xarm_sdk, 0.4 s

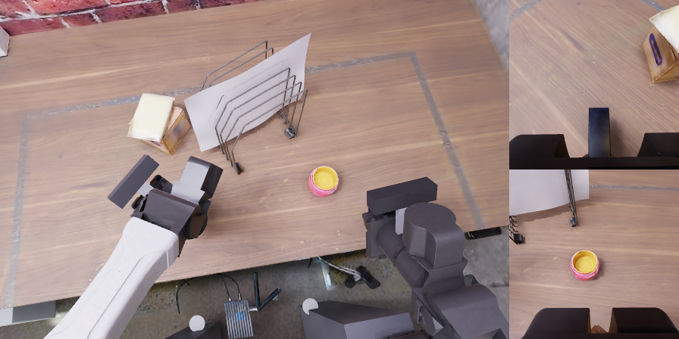R 247 -237 139, 73 5 -69, 7 -100 0, 0. L 341 131 87, 44 46 -77, 71 -70 -1, 21. Camera 166 -21 773, 33 -4 -94, -17 -99 -2
right.set_servo_cartesian([246.5, -237.5, 139.2, 180.0, -46.7, 3.9])
right.set_gripper_position(0)
left.set_servo_cartesian([340.6, 131.2, 87.3, -179.1, -39.3, 45.0])
left.set_gripper_position(237)

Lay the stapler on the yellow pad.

right.set_servo_cartesian([246.6, -237.6, 139.3, 179.9, -46.7, 4.0])
left.set_servo_cartesian([416.6, 145.2, 159.9, -178.7, -41.4, 18.7])
left.set_gripper_position(111)
